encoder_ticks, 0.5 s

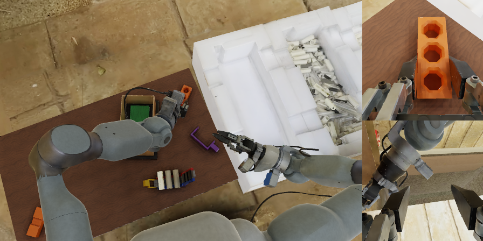R joints -29 21 -73 88 -44 2 78, 350 -205 363, 60 76 23, -16 -17 97, 52. L joints 161 87 -74 -75 -117 -7 -23, 561 -150 191, 54 -46 -71, -64 -76 0, 34. Camera 98 -5 1447, 29 -9 -95, -29 -96 0
1715,2283,1213,3049,1548,2066,2934,52,3884,3043,1209,1197,721,1968,1783,34

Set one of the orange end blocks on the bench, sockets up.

1715,2282,1214,3047,1548,2069,2932,52,3884,3044,1207,1197,722,1968,1783,52
